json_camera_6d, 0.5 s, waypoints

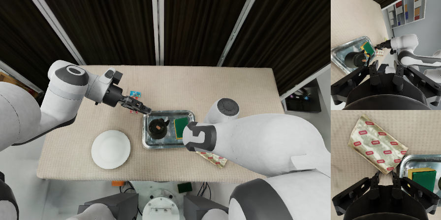R 196 113 869, 0 38 93, -100 5 -2, 34. L -76 2 684, 86 41 29, 34 -5 -94, 50. Camera 876, 0 -37 -93
{"right": {"position": [0.196, 0.113, 0.869], "rotation": [0.050, 0.925, -0.377, -0.999, 0.045, -0.022], "gripper": 0.034}, "left": {"position": [-0.076, 0.002, 0.684], "rotation": [0.367, -0.911, 0.186, 0.344, -0.053, -0.938], "gripper": 0.050}}

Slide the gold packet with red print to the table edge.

{"right": {"position": [0.227, 0.140, 0.860], "rotation": [0.054, 0.929, -0.366, -0.999, 0.049, -0.023], "gripper": 0.034}, "left": {"position": [-0.102, -0.012, 0.693], "rotation": [0.155, -0.920, 0.359, 0.007, -0.363, -0.932], "gripper": 0.050}}
